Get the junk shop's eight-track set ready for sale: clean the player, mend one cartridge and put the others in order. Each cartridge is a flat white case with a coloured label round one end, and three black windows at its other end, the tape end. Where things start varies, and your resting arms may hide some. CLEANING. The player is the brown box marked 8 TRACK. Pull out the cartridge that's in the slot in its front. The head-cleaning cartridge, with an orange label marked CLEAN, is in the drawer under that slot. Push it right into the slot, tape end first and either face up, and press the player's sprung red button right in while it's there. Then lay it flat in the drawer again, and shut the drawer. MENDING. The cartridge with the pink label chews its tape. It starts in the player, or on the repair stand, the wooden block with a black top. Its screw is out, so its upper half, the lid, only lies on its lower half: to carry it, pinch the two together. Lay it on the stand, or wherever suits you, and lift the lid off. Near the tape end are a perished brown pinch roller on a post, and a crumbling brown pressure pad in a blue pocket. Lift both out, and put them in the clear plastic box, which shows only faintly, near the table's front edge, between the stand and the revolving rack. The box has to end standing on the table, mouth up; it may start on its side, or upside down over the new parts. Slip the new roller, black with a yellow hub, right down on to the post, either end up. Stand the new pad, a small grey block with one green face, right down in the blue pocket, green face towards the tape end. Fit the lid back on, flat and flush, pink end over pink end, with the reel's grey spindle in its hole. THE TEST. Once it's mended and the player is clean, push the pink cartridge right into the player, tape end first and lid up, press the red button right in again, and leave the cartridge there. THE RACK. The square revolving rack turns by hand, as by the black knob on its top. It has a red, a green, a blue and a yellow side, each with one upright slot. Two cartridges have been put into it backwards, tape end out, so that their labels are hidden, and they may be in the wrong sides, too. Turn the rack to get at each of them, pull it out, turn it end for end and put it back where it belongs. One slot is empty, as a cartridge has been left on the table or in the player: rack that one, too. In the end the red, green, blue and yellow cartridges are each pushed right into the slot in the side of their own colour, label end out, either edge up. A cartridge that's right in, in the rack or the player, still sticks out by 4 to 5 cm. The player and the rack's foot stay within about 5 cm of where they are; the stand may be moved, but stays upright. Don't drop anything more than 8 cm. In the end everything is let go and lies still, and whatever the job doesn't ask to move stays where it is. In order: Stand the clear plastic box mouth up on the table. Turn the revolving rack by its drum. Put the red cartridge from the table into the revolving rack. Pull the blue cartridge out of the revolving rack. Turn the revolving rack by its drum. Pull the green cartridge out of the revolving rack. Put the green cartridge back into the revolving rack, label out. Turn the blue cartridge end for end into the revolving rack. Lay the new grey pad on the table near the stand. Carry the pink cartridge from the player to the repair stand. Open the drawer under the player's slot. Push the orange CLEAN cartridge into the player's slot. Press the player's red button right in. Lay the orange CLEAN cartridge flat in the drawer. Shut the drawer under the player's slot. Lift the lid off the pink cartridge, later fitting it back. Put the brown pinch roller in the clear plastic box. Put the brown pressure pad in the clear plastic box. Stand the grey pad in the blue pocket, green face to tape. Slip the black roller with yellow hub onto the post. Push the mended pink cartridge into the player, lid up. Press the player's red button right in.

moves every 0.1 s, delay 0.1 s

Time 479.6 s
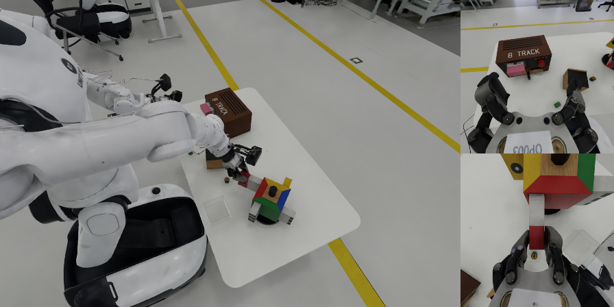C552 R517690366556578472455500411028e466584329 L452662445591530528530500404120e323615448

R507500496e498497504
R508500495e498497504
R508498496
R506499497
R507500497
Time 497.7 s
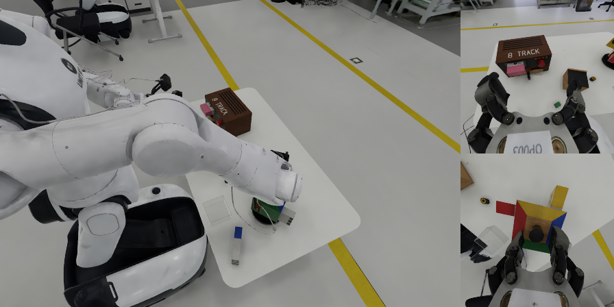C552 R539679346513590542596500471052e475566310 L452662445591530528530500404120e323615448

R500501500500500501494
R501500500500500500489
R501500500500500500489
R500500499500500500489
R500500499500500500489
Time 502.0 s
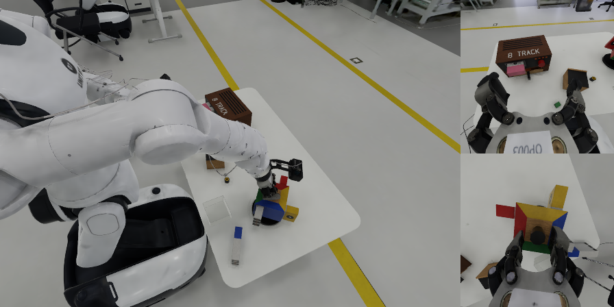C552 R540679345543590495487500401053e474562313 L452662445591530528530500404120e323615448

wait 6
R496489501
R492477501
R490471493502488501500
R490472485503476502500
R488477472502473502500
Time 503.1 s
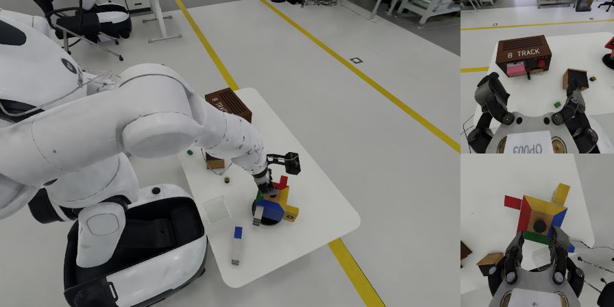C552 R536672345542591502502502400053e473554309 L452662445591530528530500404120e323615448

R489479471503473501500
R487486468503473500500
R488490468504473498500e495485463
R487500470504473496500e498496466
R488506473505474495500
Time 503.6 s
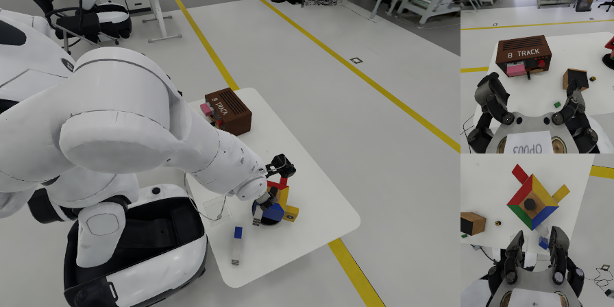C552 R529665332534589529554507416053e471543294 L452662445591530528530500404120e323615448

R488516478506473495500
R491524481506474494500
R494533486505475493500
R496538493506476492500
R497534498505482493500
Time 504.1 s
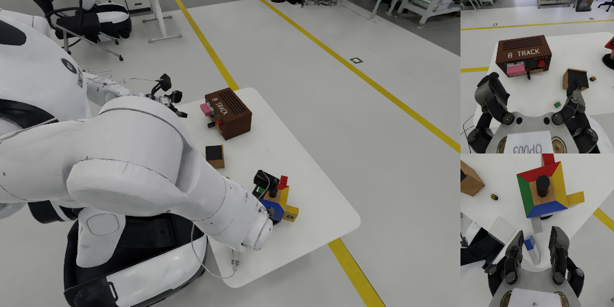C552 R525676326523579556591503459053e474553286 L452662445591530528530500404120e323615448

R498529499504487495500
R500516501502494498500
R499507498
hold
hold
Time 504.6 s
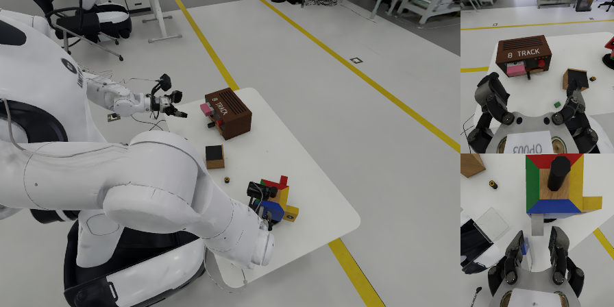C552 R524684326519577561595500470053e476564287 L452662445591530528530500404120e323615448

hold
R503505505
R504509508
R502511508
R500507505
R500506504
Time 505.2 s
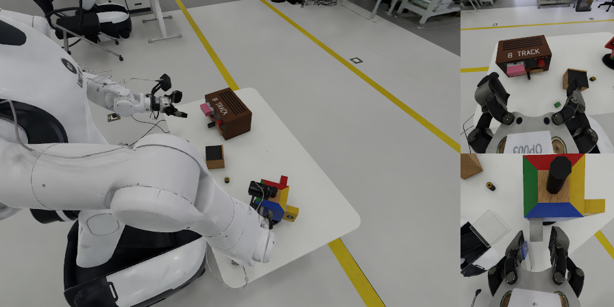C552 R525687328520577561595500469053e476567288 L452662445591530528530500404120e323615448

R502506505
R501507505
R501507505
R501507505
R501504503
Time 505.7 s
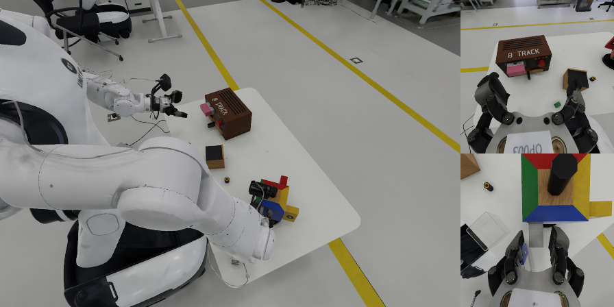C552 R526689330520577561595500469053e477570289 L452662445591530528530500404120e323615448

R500502501500500500460
R500501500500500500460
R500500501500500500472
R500500501500500499484
R500500501500500500484
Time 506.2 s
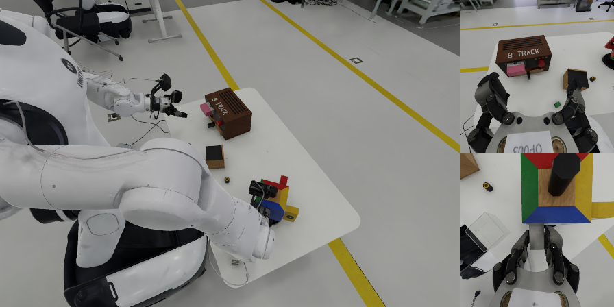C552 R526690331520577561595500469028e477571290 L452662445591530528530500404120e323615448

R500500500500500500484
hold
R499500499
hold
hold
hold
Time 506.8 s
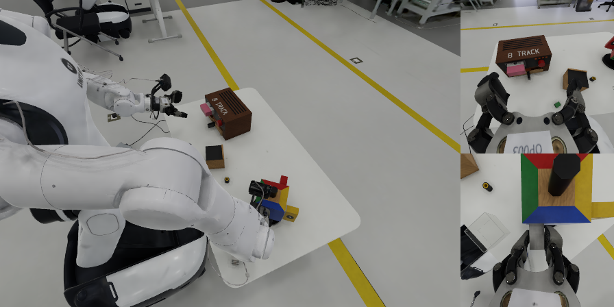C552 R526690331520577561595500469028e477571290 L452662445591530528530500404120e323615448

hold
R499500496
R498500493
R498500492
R498500493
R498500492
R498500493
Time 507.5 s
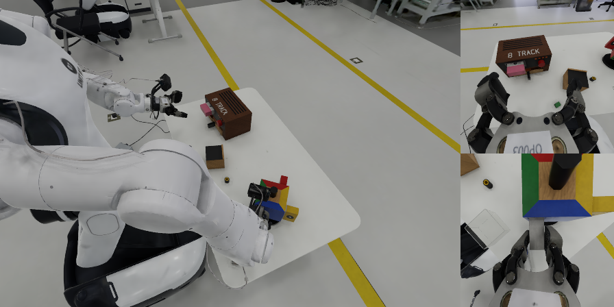C552 R525690328520577561595500469028e477571288 L452662445591530528530500404120e323615448

R498500493
R498500492
R498500492
R498500493
R498500492
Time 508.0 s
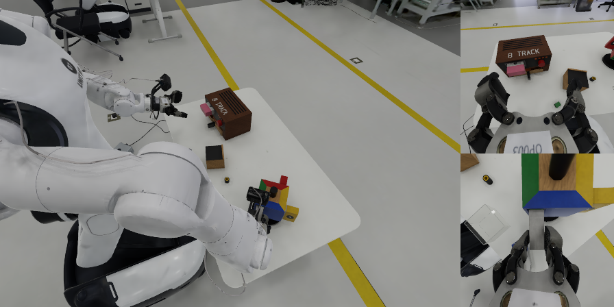C552 R524690325520577561595500469028e476570287 L452662445591530528530500404120e323615448

R498500492
R498500493
R498500492
R499500493
R499500493
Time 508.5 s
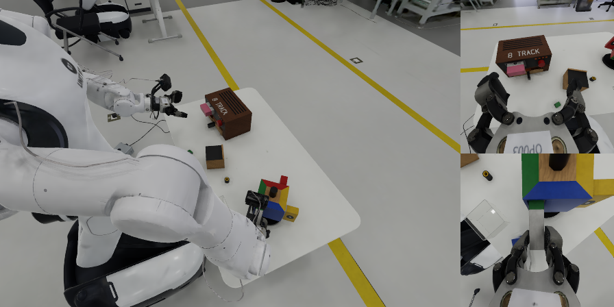C552 R523690322520577561595500469028e476570285 L452662445591530528530500404120e323615448

R498500492
R498500492
R498500492
R498500492
R498500493
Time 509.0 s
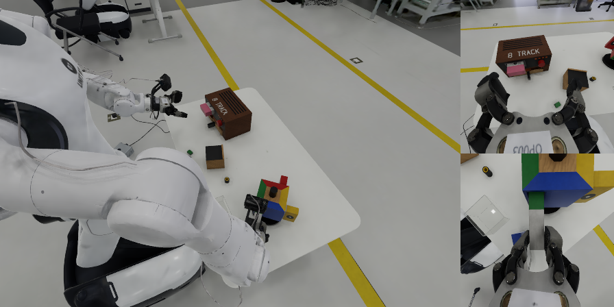C552 R522690318520577561595500469028e476570284 L452662445591530528530500404120e323615448

R499500493
R498500492
R498500492
R499500492
R499499493
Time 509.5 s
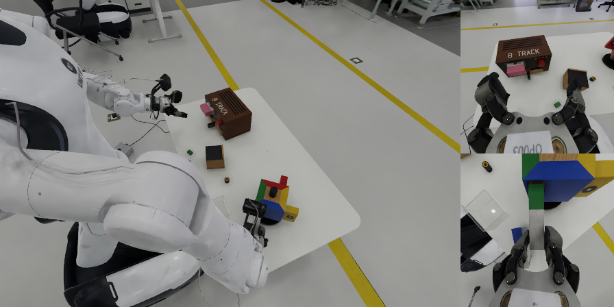C552 R520691315519577561595500469028e476569282 L452662445591530528530500404120e323615448

R499499493
R500499496
R502499499
R502499500
R502499500
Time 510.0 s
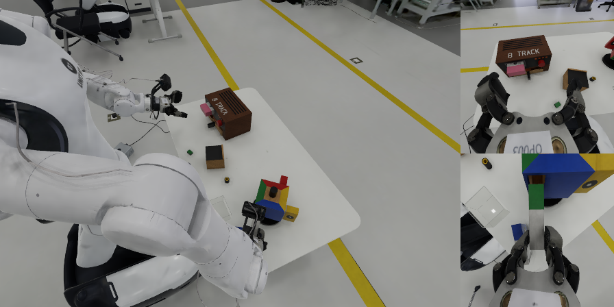C552 R520691313520577561595500469028e476568281 L452662445591530528530500404120e323615448

R502499500
R502499500
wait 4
R493489497500496500490
R486479493499493500490
R478468490497489500490
R472460489497486500490
R467460499498485499490
R463463510498485499490
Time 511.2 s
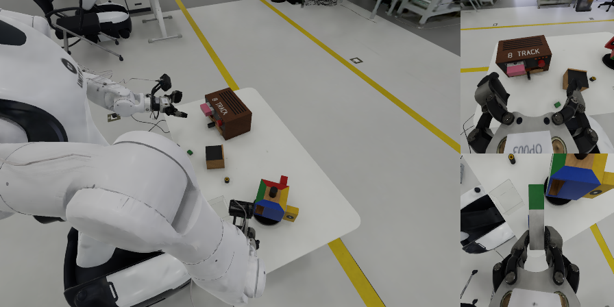C552 R507676309507579561599499490028e473554280 L452662445591530528530500404120e323615448

R466474519499487500490
R473483523499490500490
R473489524499491500490
R483493515499494500490
R485497517500495500490
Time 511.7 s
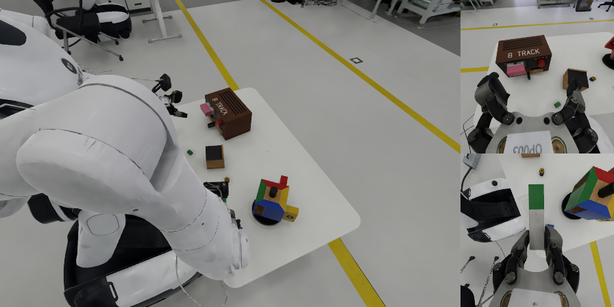C552 R494668318497580560600499506028e470542285 L452662445591530528530500404120e323615448

R480499523499494500490
R474498529499492501490
R485498517500495500490
R487501518500495500490
R483504525499494500490
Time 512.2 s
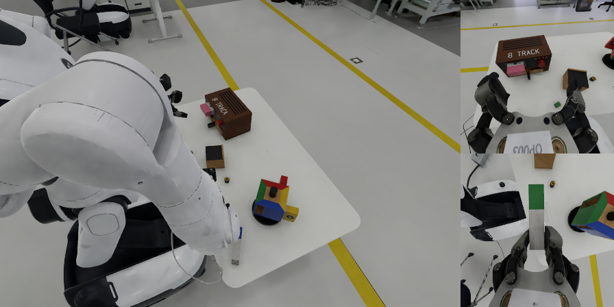C552 R485667329491580559599499516028e469540291 L452662445591530528530500404120e323615448

R478504532499493501490
R485503518499495501490
R487506518500495500490
R485510525500494500490
R480511531500492501490
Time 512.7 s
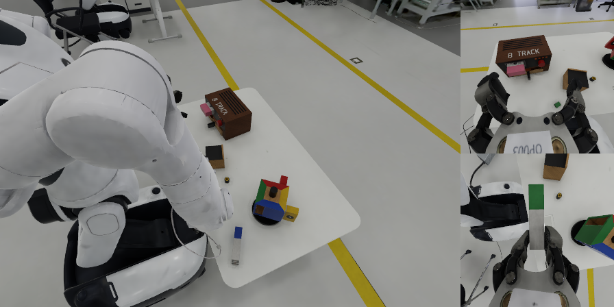C552 R479668341486580558597499524028e470541297 L452662445591530528530500404120e323615448

R488507518499495501490
R492511518499495501490
R492517524500492500490
R488521530501490500490
R493526525500490501490
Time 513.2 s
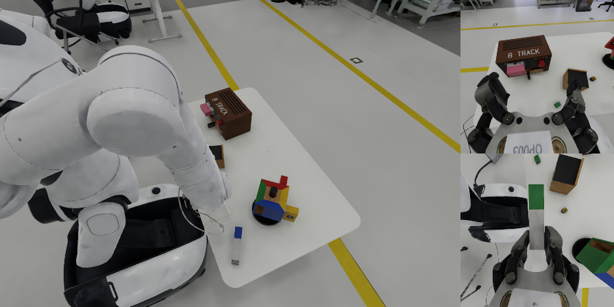C552 R473675355478579557593499537028e472549306 L452662445591530528530500404120e323615448

R499530522500489501490
R502532520501489501490
R505533516501490501490
R508533512501490501490
R509530509501491501490
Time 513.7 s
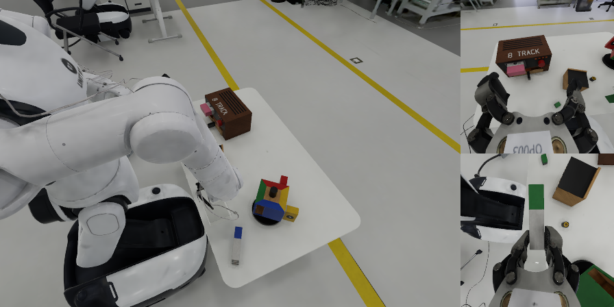C552 R476688364468578554586500552028e473563314 L452662445591530528530500404120e323615448

R505521506500494501490
R503517503500496500490
R503516503501496500490
R503516502500496501490
R502513501500497501490
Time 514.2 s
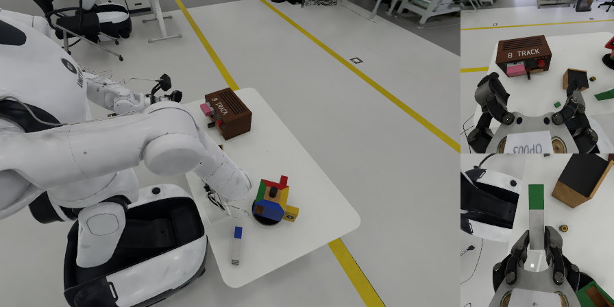C552 R480697367462577552581499559028e473577317 L452662445591530528530500404120e323615448

R500511501
R498510500
R497510499
R497509499
R497509499
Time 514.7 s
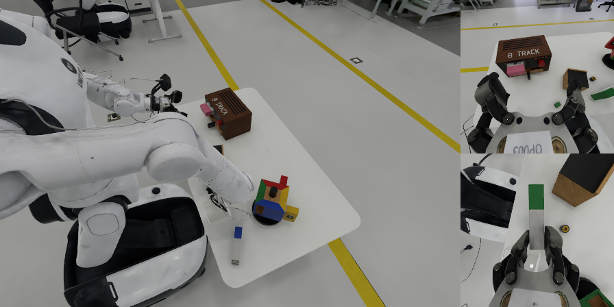C552 R481701367461576552580499560028e472583317 L452662445591530528530500404120e323615448

R498507500
R498504500
R497502500
R497502500
R498501499
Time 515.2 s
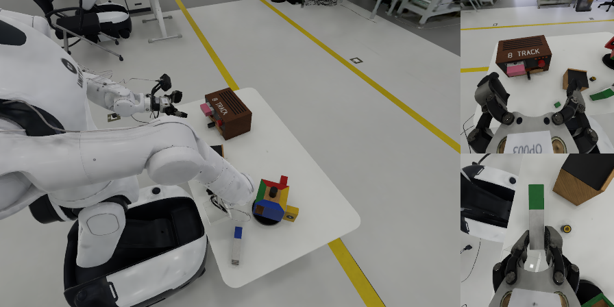C552 R481703367461576552580500561028e471585317 L452662445591530528530500404120e323615448

R498501499
hold
hold
hold
hold
R500500500500499500520
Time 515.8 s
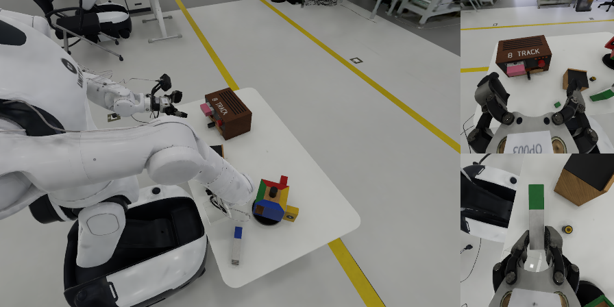C552 R480704367461576551579500561028e471585317 L452662445591530528530500404120e323615448

R500500500500500500520
R501500500500500500515
hold
hold
hold
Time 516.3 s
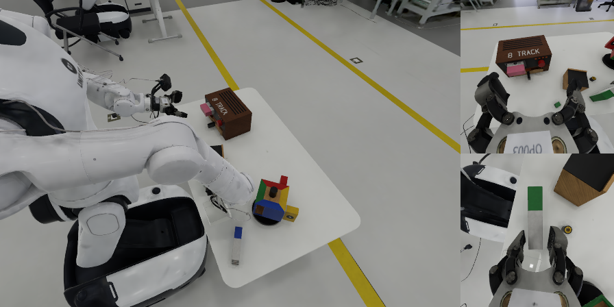C552 R480703367461576551579500561047e471585318 L452662445591530528530500404120e323615448

hold
R500487500
R500474500
R505475505492510502500
R508482510484519505500
R504486515483522506500
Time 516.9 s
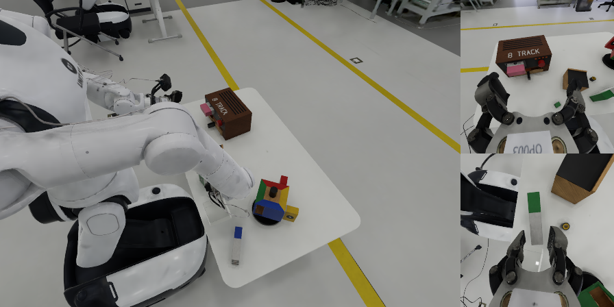C552 R481697367463580548585508552047e472576319 L452662445591530528530500404120e323615448

R503488516483523505500
R501490514483523505500
R501490514484524505500
R500490514484525504500
R500490514484525503500
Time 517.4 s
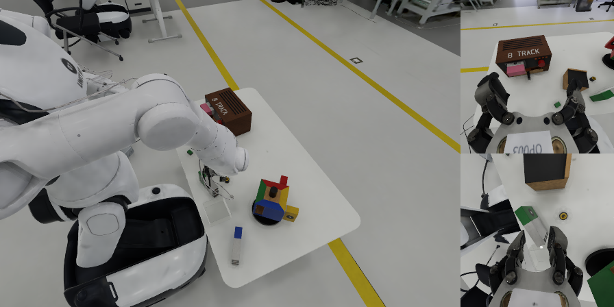C552 R483692373474590535596527503047e469567326 L452662445591530528530500404120e323615448

R498490513486525502500
R498491512487526502500
R497492511487527501500
R497492512487527500500
R495493510488527499500e498497503
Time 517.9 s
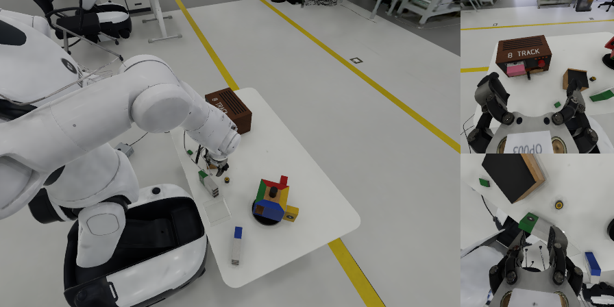C552 R484689378486597520583523449047e466562331 L452662445591530528530500404120e323615448

R495494510489527498500e499499501
R493495509491528499500
R493496507491528497500
R492498507491528496500
R491499506492528495500
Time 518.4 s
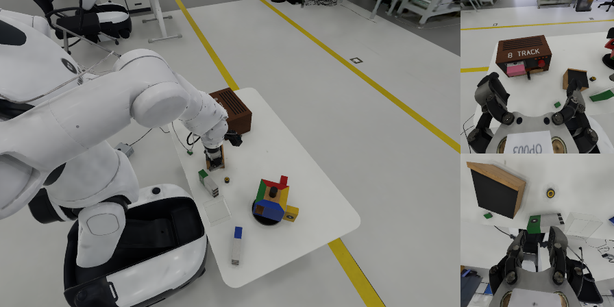C552 R482687381497600504545504411047e464562334 L452662445591530528530500404120e323615448

R491501505493528494500e502511499
R490502503493528493500e503514498
R489504502495529493500
R489506500495528492500
R488507499495528491500
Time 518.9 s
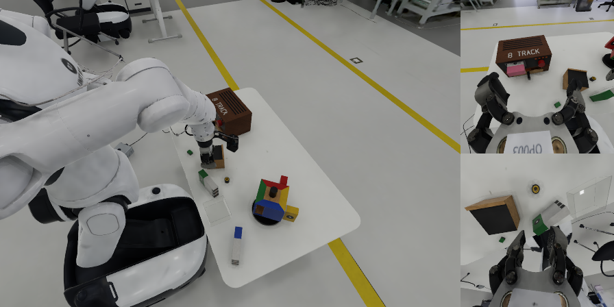C552 R479687381510599488491489401047e463567336 L452662445591530528530500404120e323615448

R488509498496528490500
R488510497496527489500
R489511495496526488500
R489513495497525487500e496528503
R489515494498525487500e499537496
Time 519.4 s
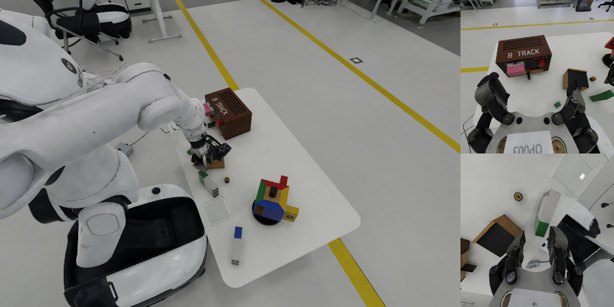C552 R476691379523594474441492420047e458574342 L452662445591530528530500404120e323615448

R486516494499521492500
R489513495499515494500
R494506499500507497500
R495503500
hold
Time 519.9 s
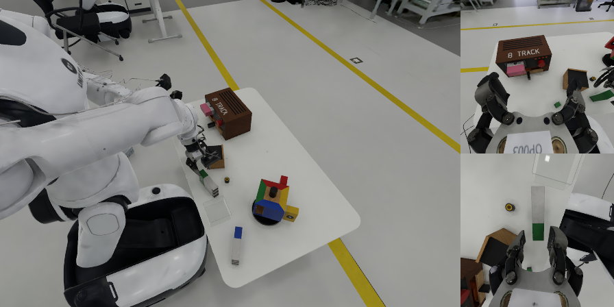C552 R472696377527590465421500439047e457586341 L452662445591530528530500404120e323615448

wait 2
R499507500
R499513500
R498514499
R498509500e501519491
R498507500e503521488
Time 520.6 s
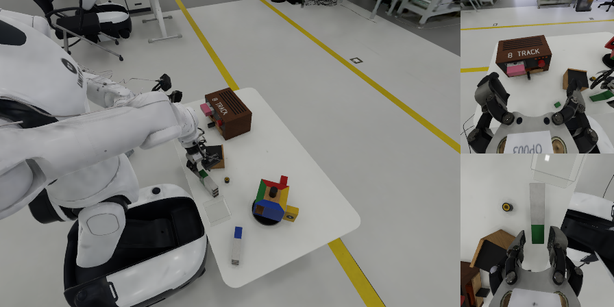C552 R473700378528590466422501438047e456589341 L452662445591530528530500404120e323615448

R496510498
R498510498
R500508500
R499508500e498517492
R498506500e499517491
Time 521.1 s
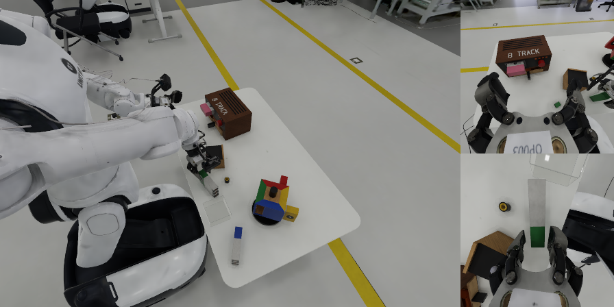C552 R473703377528590466421501438047e456595338 L452662445591530528530500404120e323615448

R496505498500502502465
R499502499500501501465
R501500499500500500477
R500500499500500500485
R500500499500500500484
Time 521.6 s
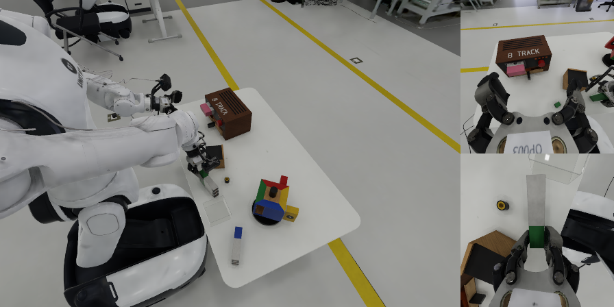C552 R472705377526590466421500439028e456599336 L452662445591530528530500404120e323615448

R500500500500500500484
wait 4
R507490501500498500490
R514481502500496500490
R534474504501491500490
R547472504501486500490
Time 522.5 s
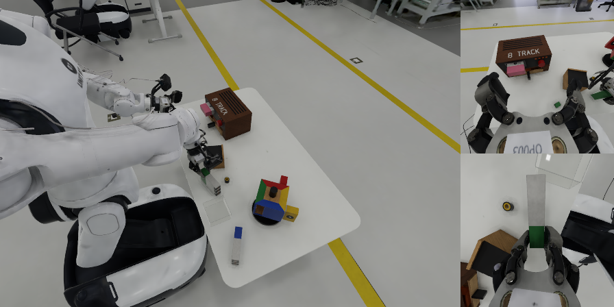C552 R475701378527590467425499434028e459595335 L452662445591530528530500404120e323615448

R555471498501484499490e521477481
R554471493501482499490e522475477
R546480479501479499490
R541486467500475498490
R525497463499480499490
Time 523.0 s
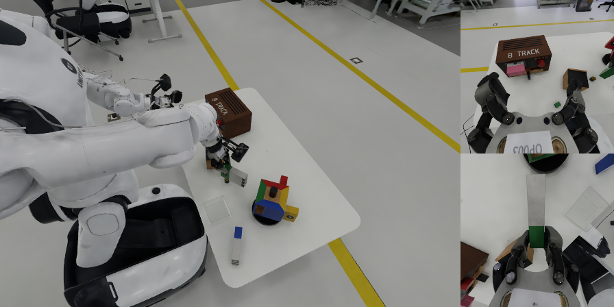C552 R498689374537591481453500412028e468584325 L452662445591530528530500404120e323615448

R513503468499486498490
R503504483500493499490e504489491
R501501494e501492501
R503497501
R501499502
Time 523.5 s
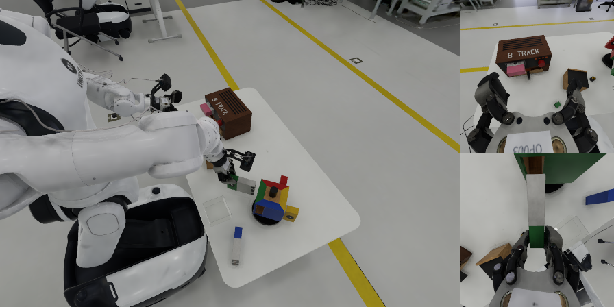C552 R503690364541590487469500405028e473578315 L452662445591530528530500404120e323615448

R500499502
R500499502
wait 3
R503499500
R505499499499499500490
R507500498
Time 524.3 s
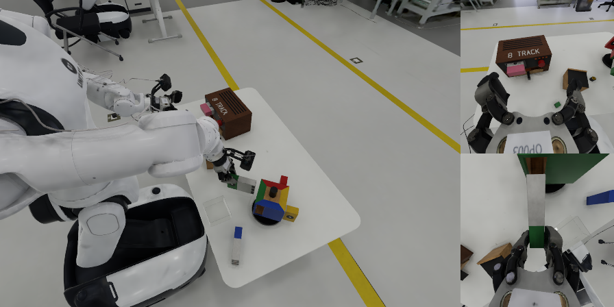C552 R504690364541590487469500405028e473578316 L452662445591530528530500404120e323615448

R506500497
R503500498e499493506
R502500498e499493506
R502499500
hold
